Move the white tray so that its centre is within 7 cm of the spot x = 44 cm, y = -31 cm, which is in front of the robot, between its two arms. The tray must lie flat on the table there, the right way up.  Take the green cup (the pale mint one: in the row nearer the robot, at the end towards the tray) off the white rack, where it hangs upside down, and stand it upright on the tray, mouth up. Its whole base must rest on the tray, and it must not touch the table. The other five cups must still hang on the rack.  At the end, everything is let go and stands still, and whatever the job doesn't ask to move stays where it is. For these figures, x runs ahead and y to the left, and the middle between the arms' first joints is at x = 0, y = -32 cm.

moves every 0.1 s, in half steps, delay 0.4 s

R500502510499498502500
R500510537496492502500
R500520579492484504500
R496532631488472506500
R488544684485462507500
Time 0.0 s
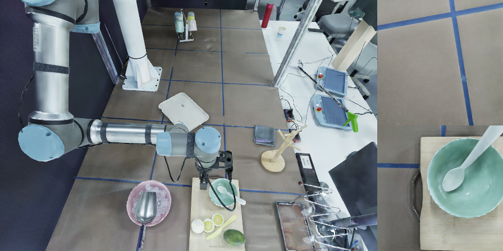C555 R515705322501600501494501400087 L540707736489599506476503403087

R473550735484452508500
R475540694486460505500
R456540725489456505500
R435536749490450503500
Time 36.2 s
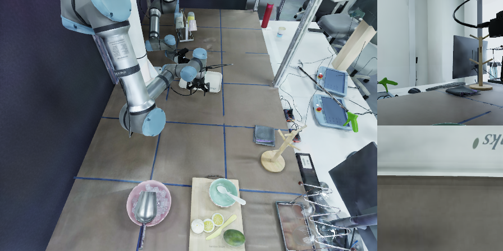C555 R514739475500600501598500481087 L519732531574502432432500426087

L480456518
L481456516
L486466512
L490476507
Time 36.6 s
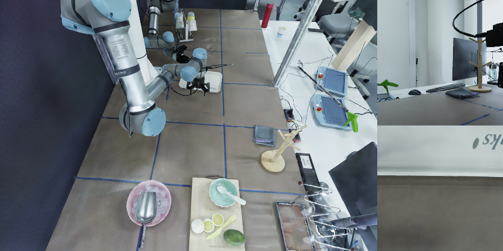C555 R514739475500600501598500481087 L516728534574502432432500426087

L495486504
L497492500
hold
hold
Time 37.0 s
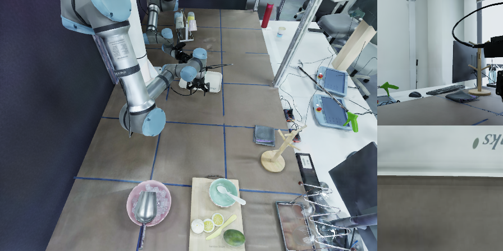C555 R514739475500600501598500481087 L514723536574502432432500426087

hold
hold
hold
hold
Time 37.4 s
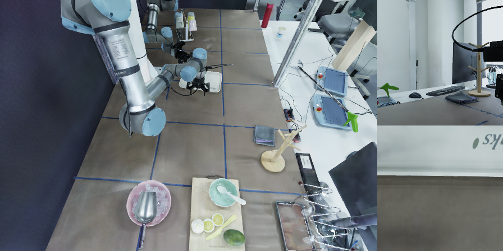C555 R514739475500600501598500481087 L513721536574502432432500426087

hold
hold
hold
hold
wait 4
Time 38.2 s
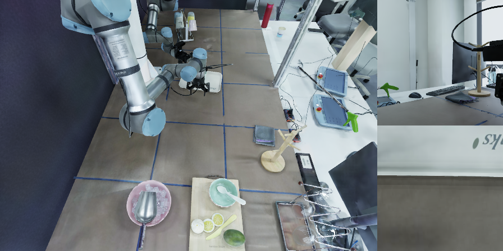C555 R514739475500600501598500481087 L513722536574502432432500426087

hold
hold
hold
hold
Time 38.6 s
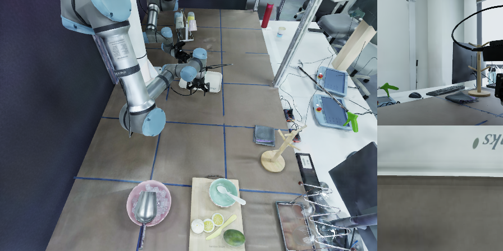C555 R514739475500600501598500481087 L513722536574502432432500426087

hold
hold
hold
hold
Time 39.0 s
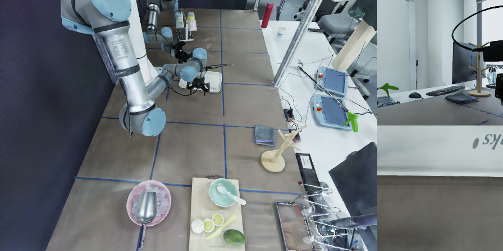C555 R514739475500600501598500481087 L513722536574502432432500426087

done
